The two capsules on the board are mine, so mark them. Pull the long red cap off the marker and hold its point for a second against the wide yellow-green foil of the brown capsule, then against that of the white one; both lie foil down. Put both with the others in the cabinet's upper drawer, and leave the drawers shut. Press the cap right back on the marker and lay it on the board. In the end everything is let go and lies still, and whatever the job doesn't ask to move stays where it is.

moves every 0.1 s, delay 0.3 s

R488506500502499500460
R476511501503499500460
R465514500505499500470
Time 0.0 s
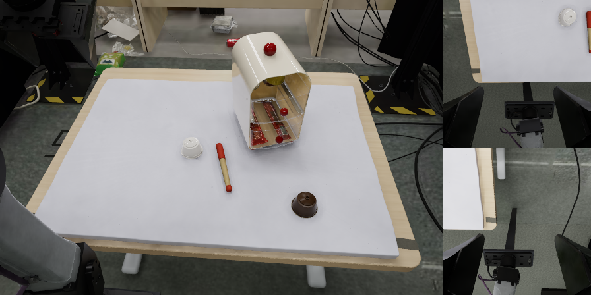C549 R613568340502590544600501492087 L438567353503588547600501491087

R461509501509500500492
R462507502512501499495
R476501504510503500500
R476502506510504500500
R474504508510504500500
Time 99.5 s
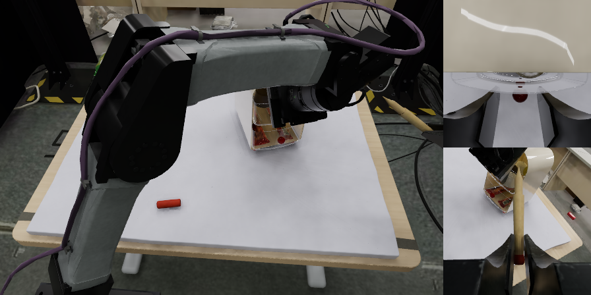C549 R578591337419500558554460574011 L527609366480565574597501525046

hold
L500502499
L500503499
L500503499
L500503499
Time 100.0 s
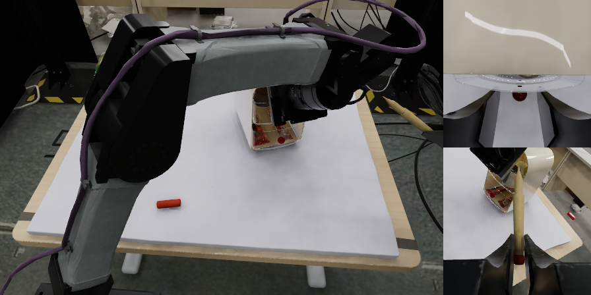C549 R578591337419500558554460574011 L527608367480564574597501526046

L500503499
L500503499
L500503499
L500503499
L500503499
L500502499
L500502499
L503501487
L506499475
L492501469500506500494
L479503464500513500494
L474501473500513499500
L478493484502517495500
L482495490502521492500
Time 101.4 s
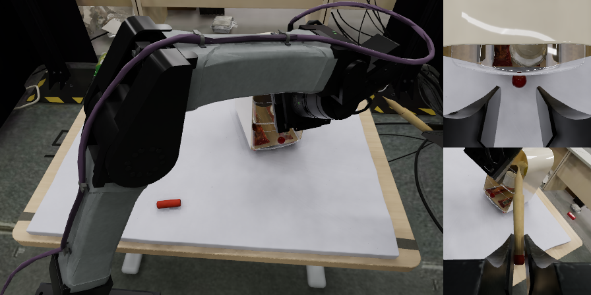C549 R578591337419500558554460574011 L521611357481563575598506520040

L481503489500520495500
L481504490499523495500
L485504490500527494500
L480508486499531495500
L482505486500534494500
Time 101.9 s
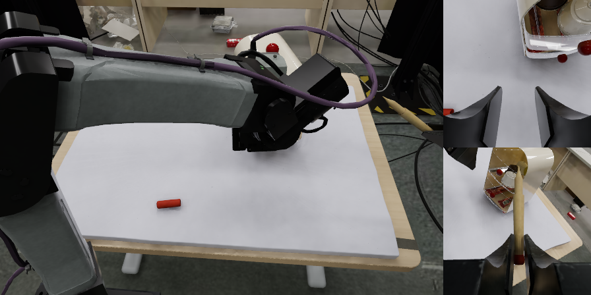C549 R578591337419500558554460574011 L509610353494561579600504505040

R490505500498498498490 L490503488501535493500
R479510500495496496490 L493505487502537493500
R468517500492493495490 L498505487502536494500
R464526501487494493490 L501505486502535494500
R469531502485496493490 L507502487502532494500
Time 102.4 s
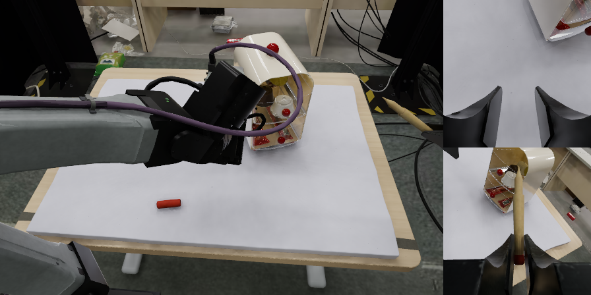C549 R574590337416501554548457576011 L492614349519562576596502474040

R470534503484497492490 L507502487502532494500
R469536503484497491490 L506502486502531494500
R466535502485496490490 L504502486502531494500
R466533502486496489490 L505502484503531494500
R466530503487496489490 L505503483503532494500
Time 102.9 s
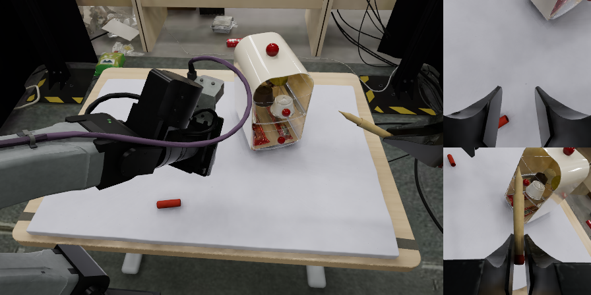C549 R558597337410514542535464587011 L485617346538563568587501451040

R467530503488496489490 L504504481503532494500
R466531502487495489490 L503504480502532494500
R465530501488495489490 L503505477502533494500
R465529500488494489490 L503506476501533494500
R465529499488494489490 L503507474501533493500
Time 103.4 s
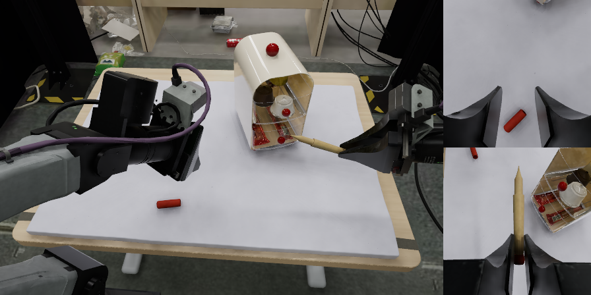C549 R543605338409528530523472593011 L479618346552561560575501434040

R465530499487493488490 L503508473501533493500
R465530498487493488490 L504508473500533493500
R465531496487493488490 L504505474501533492500
R465532494487492488490 L504499476502532491500
R466533492486492488490 L503494480504531490500
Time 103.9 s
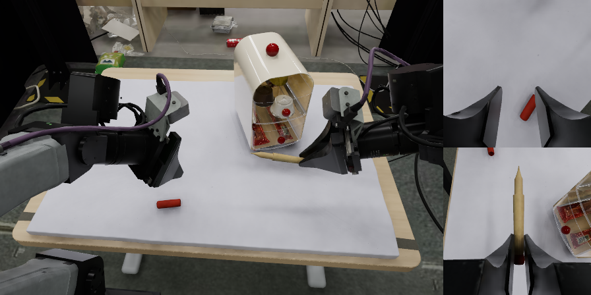C549 R527612340410540516509482598011 L472622342564562545557500418040

R480527492489495490490 L509491483504525489500
R484527491490496491490 L510491482504523488500
R486527490490496492490 L510491482504521488500
R483528492490496492490 L508491484502518488500
R485527490491496492490 L509491485502516488500
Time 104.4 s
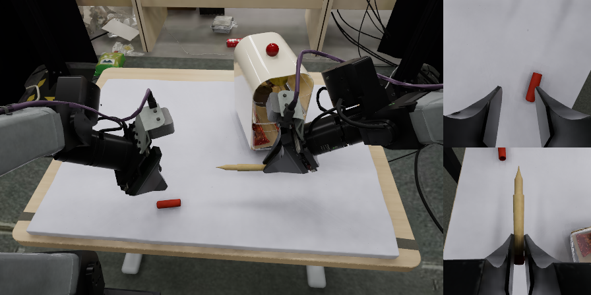C549 R513619340413549503498491600011 L466625339573563526533500406040

R489524490491497493490 L511490486502514487500
R492522490492498494490 L511489488501511487500
R495523491493499494490 L512488489501509487500
R497523490493500494490 L512488490500508487500
R496522491494500495490 L512488491500507487500
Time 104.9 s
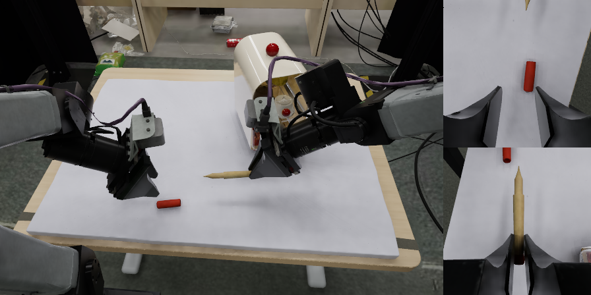C549 R507623341415552497493495600011 L464626336576563515518501402040

R495521492494500496490 L512488491499506487500
R495520493495500497490 L512488491499505487500
R495517495495500497490 L514488492499503487500
R496513496496500498490 L514488493499502487500
R496510496497500498490 L515487494499501487500
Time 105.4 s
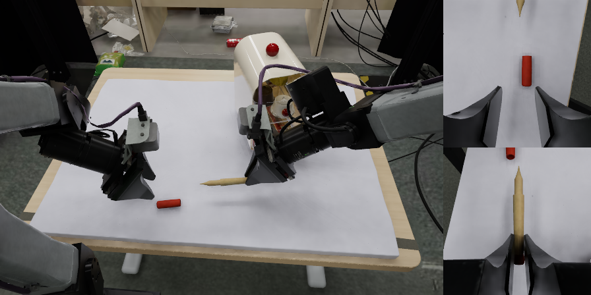C549 R506627339416554495493498600011 L462626336577563510511502401040

R497510496497500498490 L515487494498500487500
R497510496497500498490 L515487495498499487500
R497510496497500499490 L515487495498499487500
R498509496 L514488496498499488500
R499505498 L512490497499499490500
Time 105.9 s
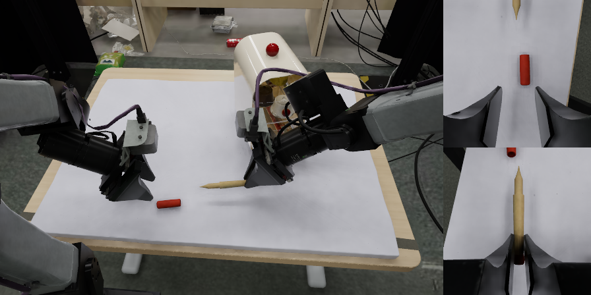C549 R505628339417555495493498600011 L462626335578562508508502400040

R499502499 L509492499500499492500
L507494500500499494500
L504496500500499496500
L502498500
hold
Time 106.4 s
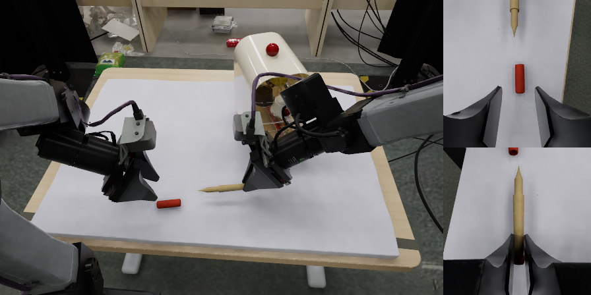C549 R505630338417555494493501600011 L465624334583555507509499400040

hold
hold
hold
hold
hold
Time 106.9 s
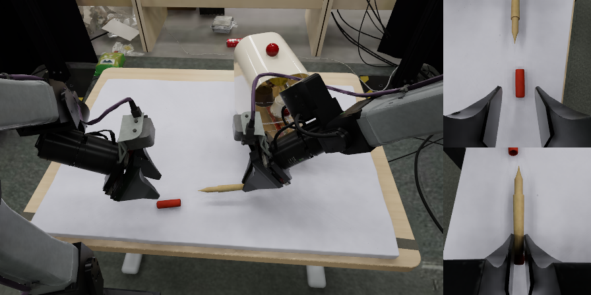C549 R505630338417555494493501600011 L466623334584553508510499400040

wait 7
R498508497 L502512499
R496513496500499502490 L505520498
R497514496 L505521499
R498514495 L503520503
R497511494 L503518506503501501500
R496509494499500501490 L503519504503501501500
R497509494 L503516504
R499508495498500500490 L502513504503500501500
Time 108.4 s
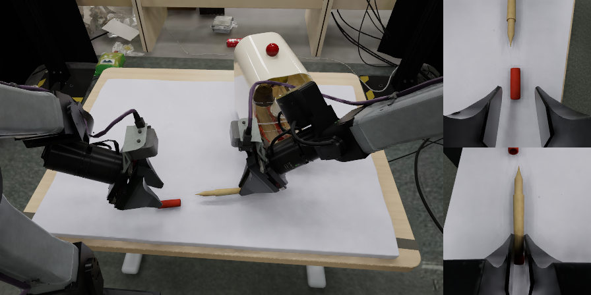C549 R502634338416554494492499600011 L467629332584554508511497401040

R499507496 L502512505
R498507496 L502512504
R497505496 L502513504
R496503497 L502512503
R497501499 L502509503
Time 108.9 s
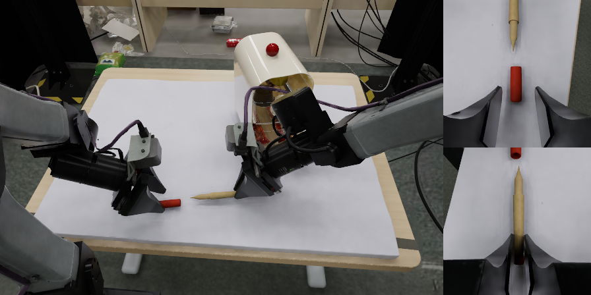C549 R500636337416553493491500600011 L467634333584554508511498401040

R499501501 L502506503
R500500503 L502504503
R500500503 L502504501
R500500503 L503503501
R500500503 L503503500
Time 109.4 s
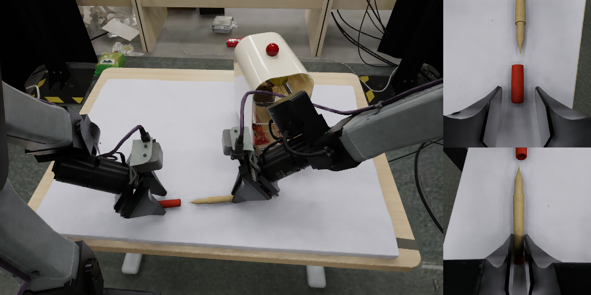C549 R499636336416553492491501600011 L467636333584554509511499401040

R500500503 L502503501
R500500503 L500502501
R500500502
R500499502
hold
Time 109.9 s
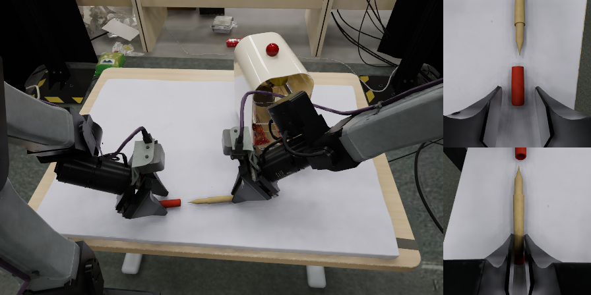C549 R499637336416553492491501600011 L467637333584554509511500401040

hold
hold
R498499501 L500500499500500500480
R496499501 L500500499500500500480
R493499501 L500500499500500500479
R492499500 L500499500500500500490
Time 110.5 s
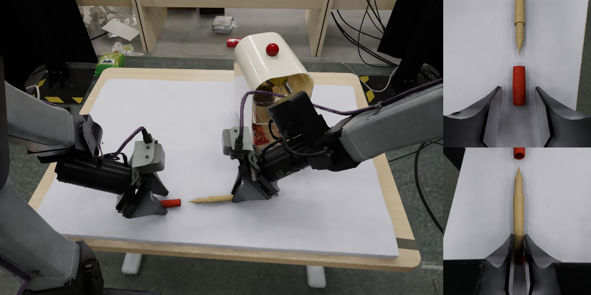C549 R499637336416554492492501600011 L467637333584554509511500401032

R493499499 L500499500500500500494
R495499498
R496499499
R497498499
R497499499 L500499500500500500506
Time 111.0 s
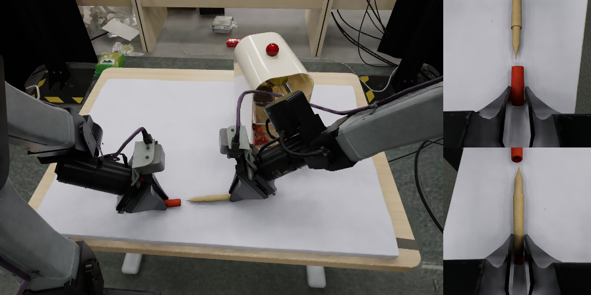C549 R498637337416554493492501600011 L467637333584554509511500401015

R497499498
R497499499
R498499499
hold
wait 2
R497500499
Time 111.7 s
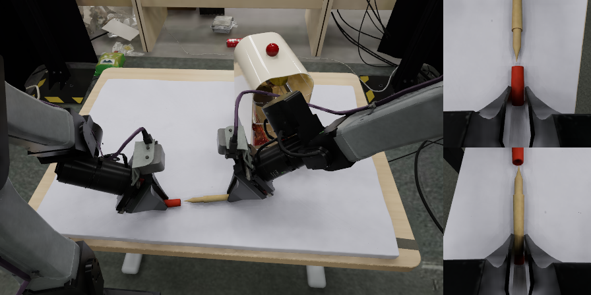C549 R497637336416553493492501600011 L467637333584554509511500401015

R494500498
R490500498
R488500499
R487500500
R486500500500499500490 L500500500500501500500
R485499499500497502490 L500499501500502499500
R484498498499496503490 L500498501501503498500
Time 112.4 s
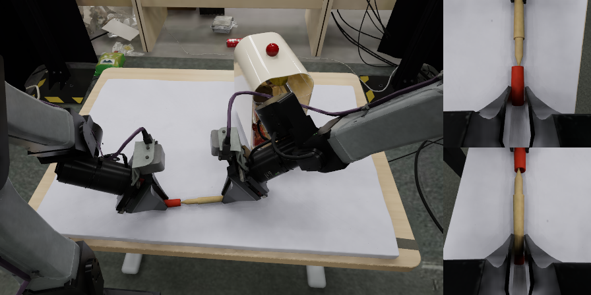C549 R493637336416553492491501600011 L467637333584554509511499401015

R484494497499495504490 L500497501501503496500
R483492496499494505490 L501495500501503495500
R482487494499493507490 L507493498500503492500
R481483492499493508490 L513491497500503491500
R480479490499493508490 L519490496499502490500
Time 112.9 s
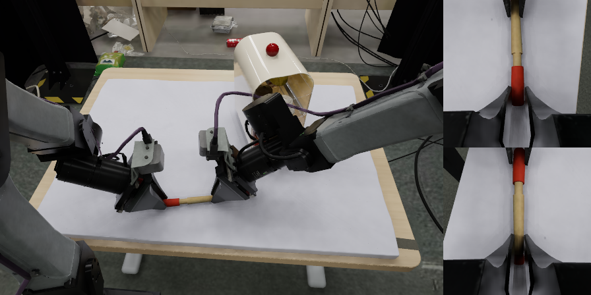C549 R488637337415552490489500599011 L466637334584554508509501400015

R477475489499493509490 L522488496499502489500
R474472489500493509490 L525486497499502489500
R470468488501493510490 L528485497499501489500
R470468489498494510490 L526484497505500489500
R470468490495495510490 L524484497510498488500
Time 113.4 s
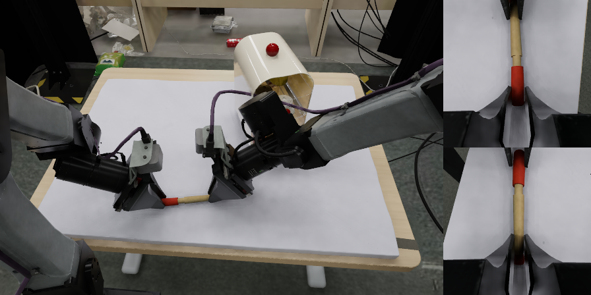C549 R487637336416553489490505599011 L467637334583555507508501400015

R470467491491494511490 L523483496514501487500
R471467491489492512490 L524483497515505487500
R473468492498493513490 L525483499506504484500
R475469492507494514490 L526483500499503482500
R475469492514495515490 L526484499492501481500
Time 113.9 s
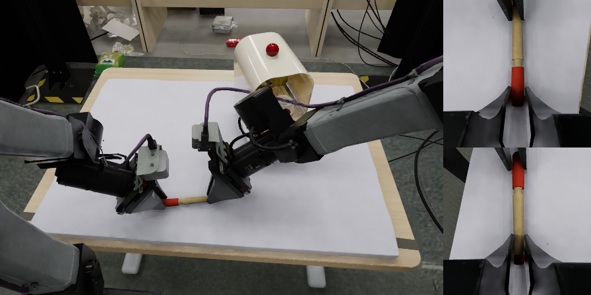C549 R486637336417554485493517598011 L466637333579560515510511401015

R475470492519496515490 L526484500488499480500
R476469492523494515490 L526484499485501480500
R476468492526491515490 L525483498484503480500
R476468491527489514490 L525482498483505480500
R477467490527488514490 L525482497484505480500
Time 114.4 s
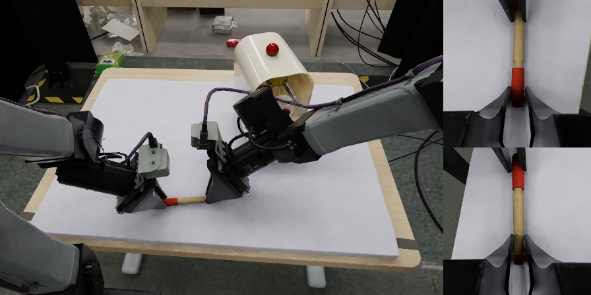C549 R486637336416554489494511599011 L467637334579560511513501401015

R478468490517490513490 L525482496494503482500
R479468489507493512490 L525483495504501484500
R480469489499494511490 L525484495511500485500
R480470490495495511490 L525484496515499485500
R480469491491495510490 L524484497516501485500
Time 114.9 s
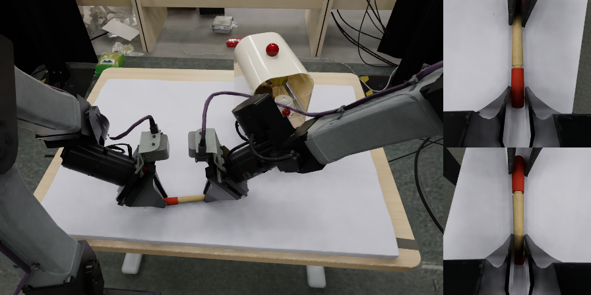C549 R485637336416554493491498600011 L467637334581559502511488401015

R479468494489494510490 L523483499516503485500
R479467496487493511490 L523483502517505486500
R479467497486491512490 L523482502519507486500
R480468495495493513490 L523483501510505485500
R480469494505494513490 L523484501502504484500
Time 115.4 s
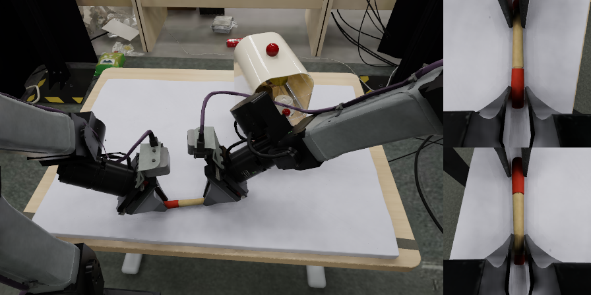C549 R485637335417554486492513599011 L467637333580559513511507401015

R480470494513496513490 L523486501494502483500
R480471494518497514490 L522486501490500482500
R480469494523495514490 L522484502487501482500
R480469494525492514490 L522483501485503482500
R480468494526490513490 L521483500484504482500
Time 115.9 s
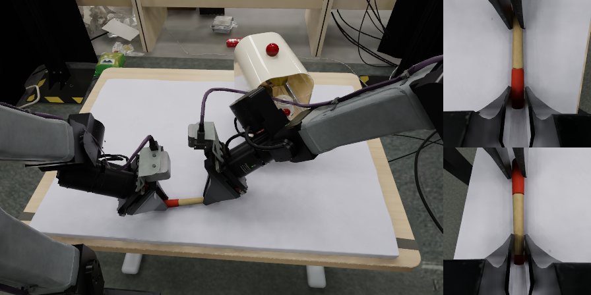C549 R485637335416553487493514599011 L468637333580559512512504401015

R481467493527489513490 L521482499484505482500
R481468492518491512490 L521483498495503484500
R481469492508494512490 L521483497504500485500
R481470491500495511490 L521484497512499486500
R481470492495496511490 L521485497516499486500
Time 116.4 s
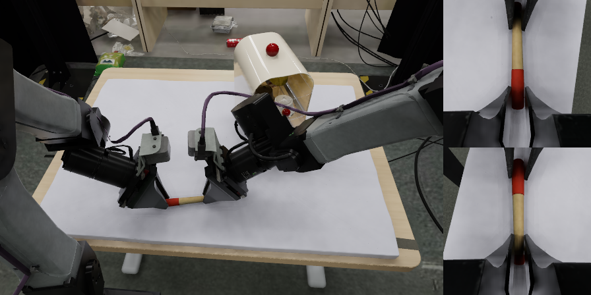C549 R484637336416554493490498600011 L468637334582558500510486402015

R481470492496496511490 L521485498511499486500
R480470494499495511490 L521485501507500485500
R480470496502495512490 L521485503504500485500
R480470497503494512490 L521485503503501485500
R480470497503494512490 L521484503503501485500
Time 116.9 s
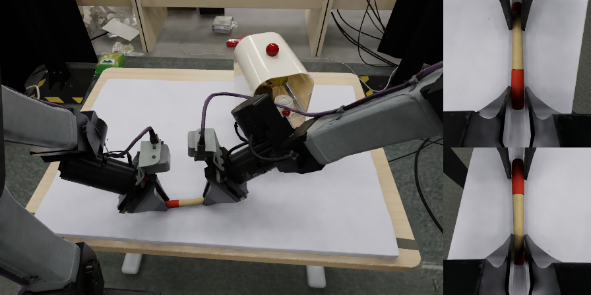C549 R485637335416554491492504600011 L468637332581558508511499401015

R480470497503494512490 L520484503504501485500
R480470497503494512490 L520484503504502485500
R480470497503494512490 L521485502504502485500
R483475497504495510490 L517487502504502487500
R487480498504496508490 L514490502503502488500
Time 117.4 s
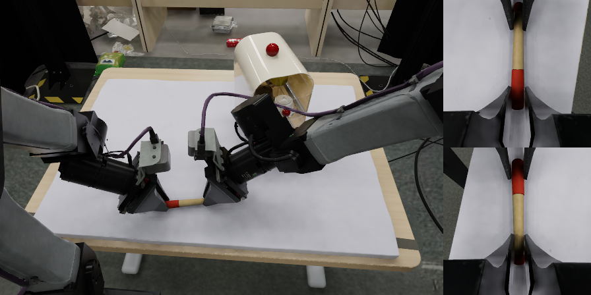C549 R485637335416554491492505600011 L468637333581558509512498401015

R490486499504497506490 L510493501503502490500
R494491499504498505490 L507495500503502492500
R497495499504499503490 L504497500502502493500
R500500500505500502490 L502500499501501495500
R500500499504499502530 L503500498500501495525
R499500499504499502530 L504500498500501495525
R501500498503499501523 L504500498500501496517
R504502498 L503500499500500496500
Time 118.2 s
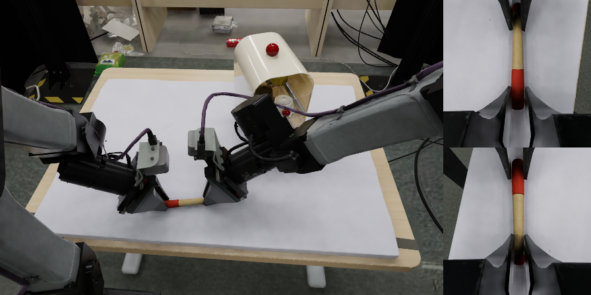C549 R484637335416553492493504600016 L468637333582557509510500401023

R505503498 L502500500500500496500
R505504498 L502500500500500496500
R505504498
R506493498 L500490500
R506481500 L498481499
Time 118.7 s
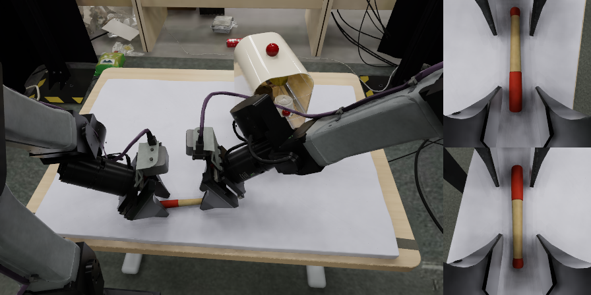C549 R483636335415553492492502600040 L468637332583555508510499400040

R510465501501500500520 L492466500500500500520
R514450501501500500520 L488453503502500501520
R518442502500500500512 L485449501502501501512
R520443502 L485452493
R520454504 L487462488497502500500
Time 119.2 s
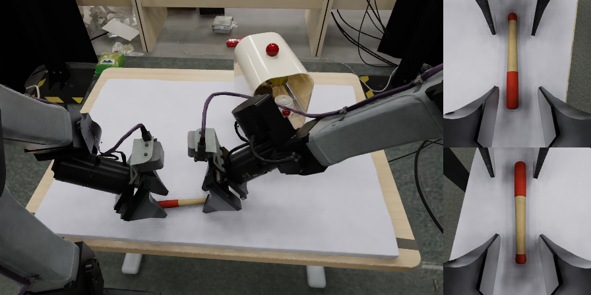C549 R485632334415553492491501600059 L467630333584553509511500401059

R518461503 L490469487497502501500
R513472500 L495481488498503501500
R508478498 L497489490499503502500
R505481498 L498494493499502503500
R504481500 L497495497500501503500
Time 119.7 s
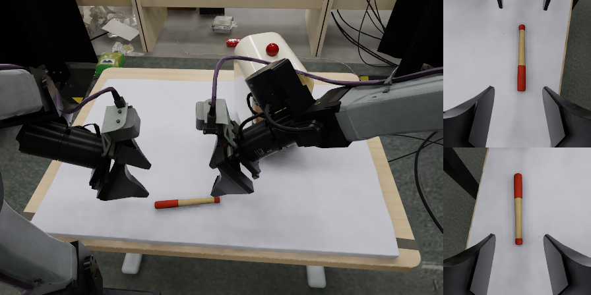C549 R490619335416554494493500600059 L462616333585552509511500401059

R503479501 L496496498501501504500
R502479501 L496496499501501504500
R501481501 L496497499501501504500
R501487500 L497499499500501503500
R501495499 L498501499
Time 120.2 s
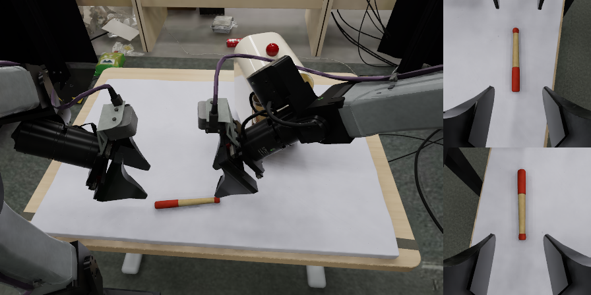C549 R491618334417555492492502600059 L462615332585551508510499401059

L498502499
R501503500
R500502501
R499501502
hold
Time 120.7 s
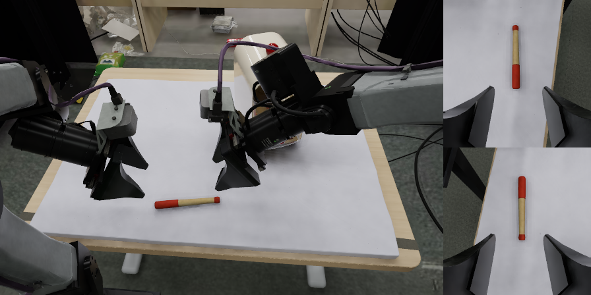C549 R491614334416553491491502600059 L461615331584554507509499400059

hold
R500502501
R500502501
R500502501
R500502500
R500502500
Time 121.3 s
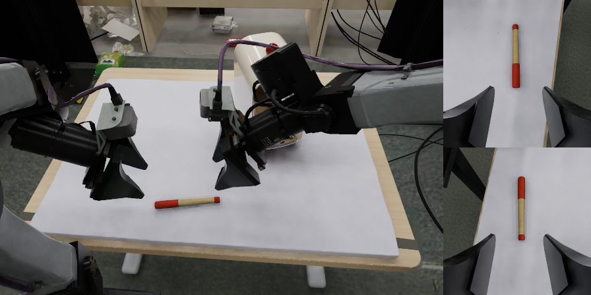C549 R491614334416553492491501600059 L461615331584554507509499400059

R500502500
R500502500
R500502500
R500502500
R500502500
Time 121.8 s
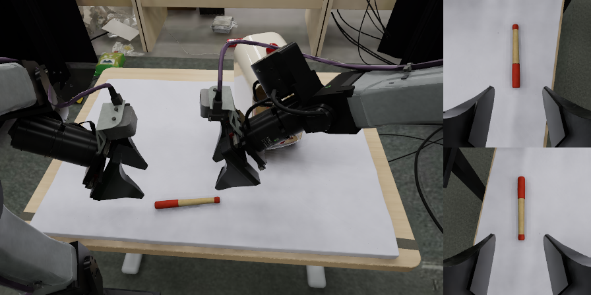C549 R491614334416553492491501600059 L461615331584554507509500400059

R500502500
R500502500
R500502500
R500502500
R500502500
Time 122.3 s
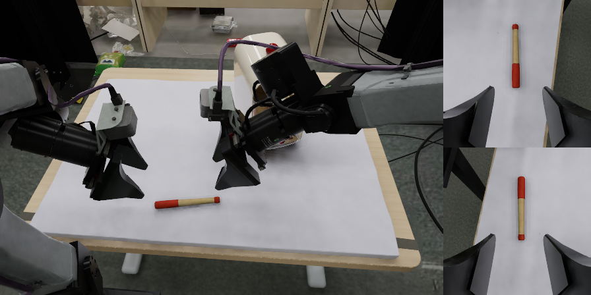C549 R491614334416553492491501600059 L461615331584554507509499400059

R500502500
R500502500
R500502500
done
